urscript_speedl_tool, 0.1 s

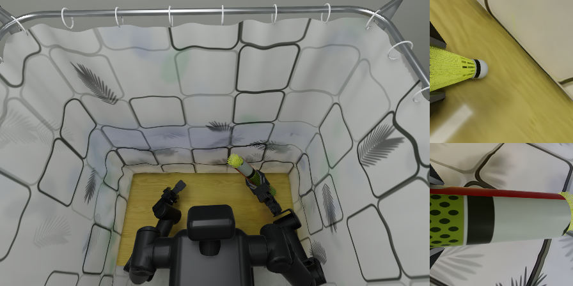R 193 1219 544, -50 -6 87, 77 -49 41, 66. L -264 1408 510, 1 85 53, 72 36 -59, 52. Camera 1436, -1 85 52, 100 1 0

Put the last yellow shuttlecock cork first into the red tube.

speedl(in_tool([0.000, 0.000, 0.000, 0.00, 0.00, 0.00]), a=5) # right
rq_move(197) # right
speedl(in_tool([-0.010, -0.007, 0.009, -0.02, -0.06, 0.00]), a=5) # left
rq_move(191) # left
